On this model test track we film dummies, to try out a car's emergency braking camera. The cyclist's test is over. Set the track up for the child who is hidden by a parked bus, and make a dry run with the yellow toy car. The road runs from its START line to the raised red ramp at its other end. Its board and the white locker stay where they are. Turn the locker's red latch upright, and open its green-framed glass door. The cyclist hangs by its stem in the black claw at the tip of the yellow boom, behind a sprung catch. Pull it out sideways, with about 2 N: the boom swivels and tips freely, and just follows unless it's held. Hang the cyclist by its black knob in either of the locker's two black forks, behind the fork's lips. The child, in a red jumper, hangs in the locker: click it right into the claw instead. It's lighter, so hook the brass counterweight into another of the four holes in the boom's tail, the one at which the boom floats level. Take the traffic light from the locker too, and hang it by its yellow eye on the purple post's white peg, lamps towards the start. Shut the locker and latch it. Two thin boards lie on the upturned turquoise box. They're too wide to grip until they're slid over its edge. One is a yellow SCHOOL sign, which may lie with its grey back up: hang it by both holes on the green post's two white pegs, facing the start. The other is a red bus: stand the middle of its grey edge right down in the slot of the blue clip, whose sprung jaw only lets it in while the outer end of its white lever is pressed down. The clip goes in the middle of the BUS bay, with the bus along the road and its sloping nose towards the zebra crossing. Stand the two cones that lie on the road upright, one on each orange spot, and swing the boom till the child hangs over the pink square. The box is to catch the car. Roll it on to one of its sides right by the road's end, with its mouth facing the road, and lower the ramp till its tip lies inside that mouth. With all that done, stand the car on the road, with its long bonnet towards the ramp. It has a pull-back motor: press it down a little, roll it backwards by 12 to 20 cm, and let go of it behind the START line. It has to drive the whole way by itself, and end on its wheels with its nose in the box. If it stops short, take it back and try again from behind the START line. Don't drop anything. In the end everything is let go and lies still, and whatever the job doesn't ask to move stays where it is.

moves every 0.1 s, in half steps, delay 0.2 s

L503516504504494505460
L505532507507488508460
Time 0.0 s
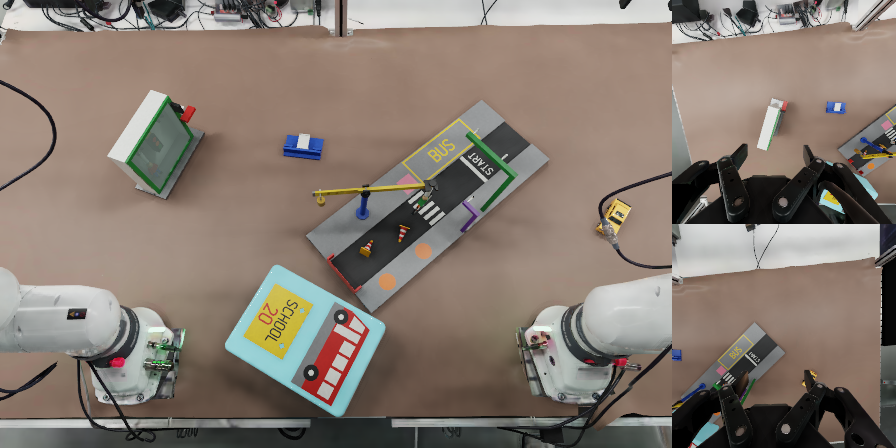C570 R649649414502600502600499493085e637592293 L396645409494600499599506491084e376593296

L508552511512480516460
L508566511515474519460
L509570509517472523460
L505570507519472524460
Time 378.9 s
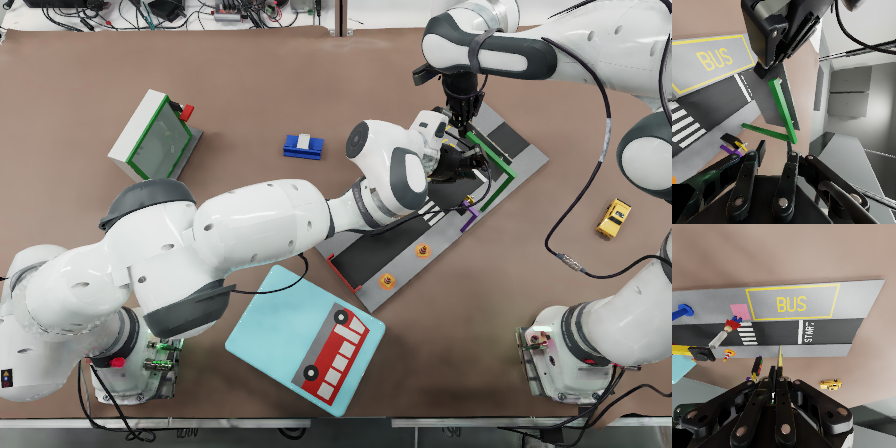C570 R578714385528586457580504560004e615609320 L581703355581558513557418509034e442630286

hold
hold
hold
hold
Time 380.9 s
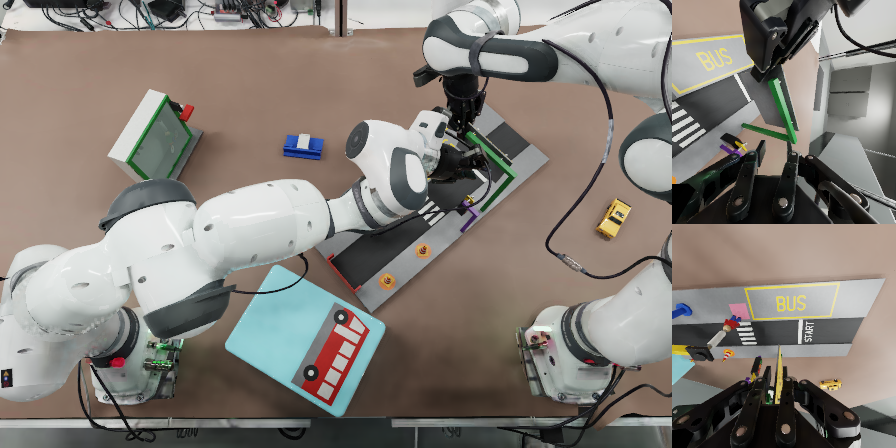C570 R579714385528586457580504560019e615608319 L581703355581558513557418509034e442630286

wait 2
R498500504
R498500504
R495488509
R490478515
R487468520
R485464524
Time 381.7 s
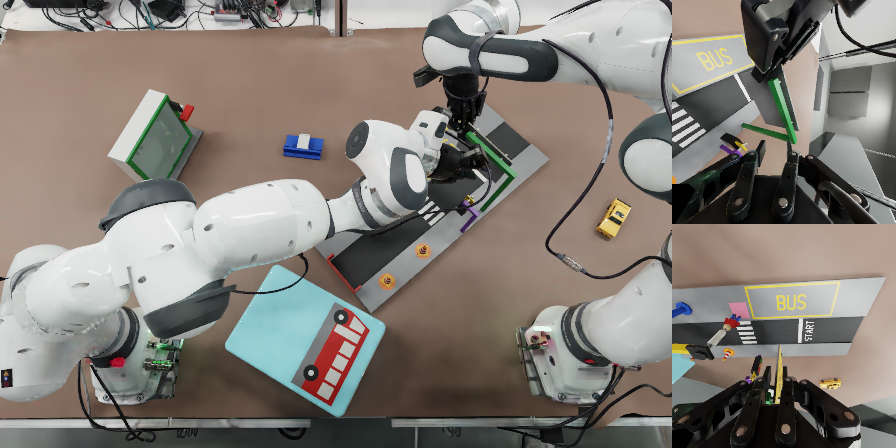C570 R579713385529586457580504560019e615608319 L581703355581558513557418509034e442630286

R484466525
R483468527
R478464531
R475458537
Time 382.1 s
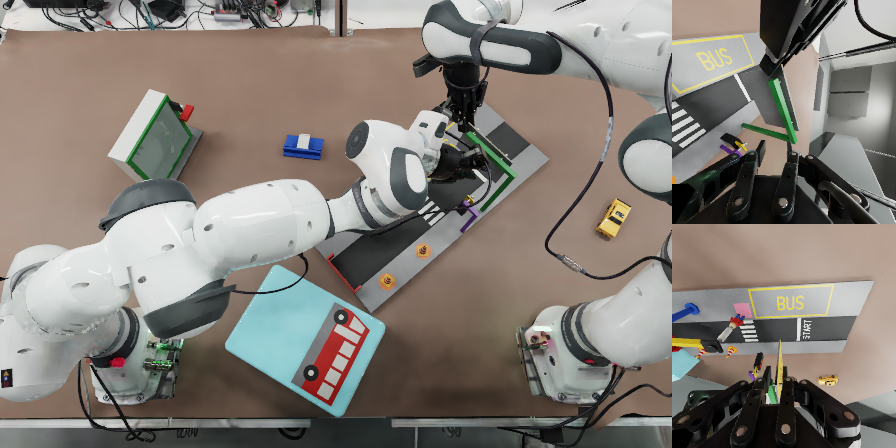C570 R577706387529586458580503560019e614609319 L581703355581558513557418509034e442630286

R473454542
R471454546
R477474538
R484494530
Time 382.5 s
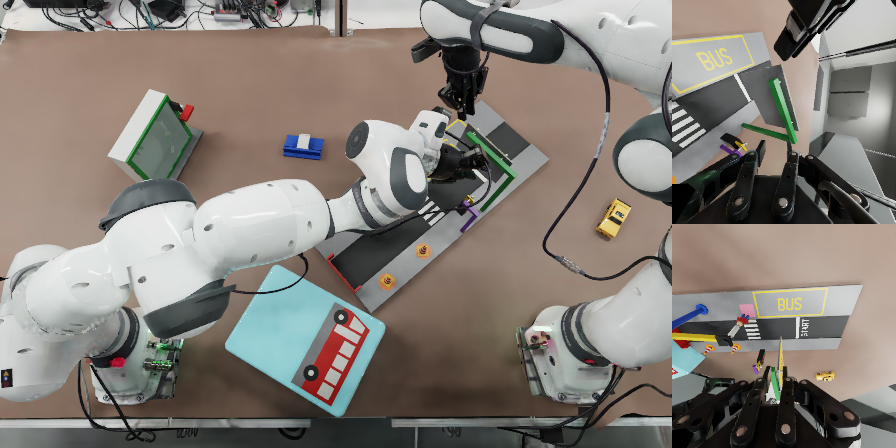C570 R575697390529586458580503560019e613610320 L581703355581558513557418509034e442630286

R490510522
R494516515
R496514511
R496512511
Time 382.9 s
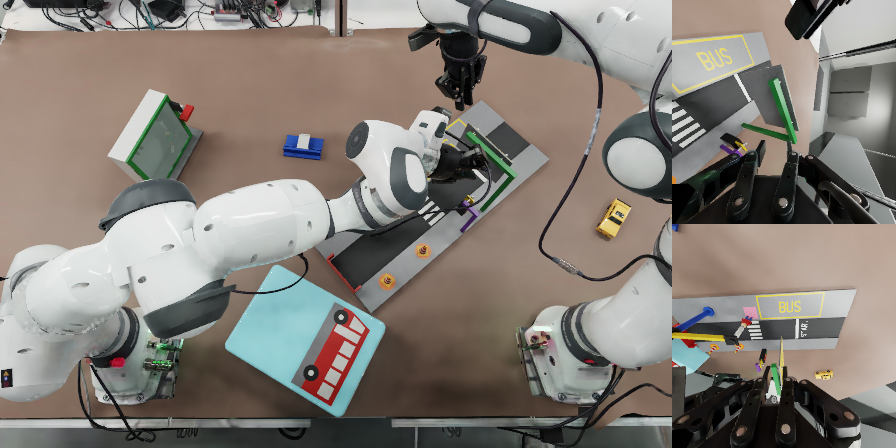C570 R573694393528586457580504560019e612612322 L581703355581558513557418509034e442630286

R497508510
R498506508
R500502504
hold
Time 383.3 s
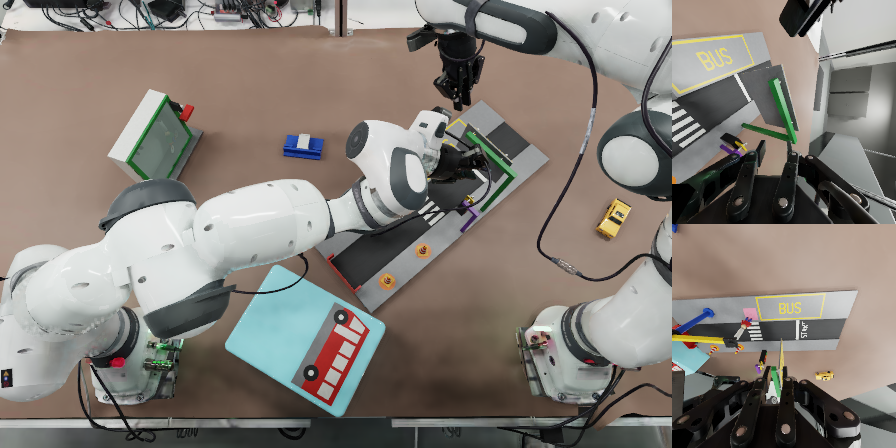C570 R572696394528586457580504560019e611614324 L581703355581558513557418509034e442630286

hold
hold
hold
hold
